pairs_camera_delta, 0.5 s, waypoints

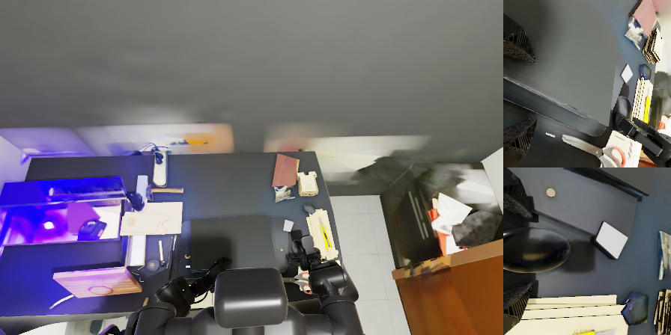R 226 394 1424, -12 -3 99, 97 -22 11, 86. L -66 448 1338, 61 -7 79, 55 76 -36, 75. Camera 1467, 0 -43 -90

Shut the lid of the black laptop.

R: position x=+3 y=-1 z=+0 rotation rx=+0.0 ry=+0.1 rz=-0.3 grip=+1 | L: position x=-1 y=+19 z=+27 rotation rx=-0.3 ry=-0.2 rz=+0.0 grip=-1
